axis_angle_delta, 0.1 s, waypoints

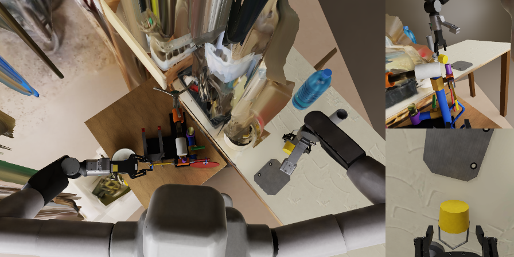R 344 -389 87, 5 -11 -99, 55 83 -6, 70. L 245 160 113, 11 -96 -25, -99 -7 -13, 23. Camera 46 10 1223, 30 -1 -95, 3 -100 1

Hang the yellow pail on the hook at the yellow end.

right position: -0.5 0.0 -3.4; rotation: 0.85 -0.49 -0.20 3.9; gripper: 7.0
left position: 0.0 -0.1 -0.1; rotation: 0.93 0.03 0.36 0.4; gripper: 0.0
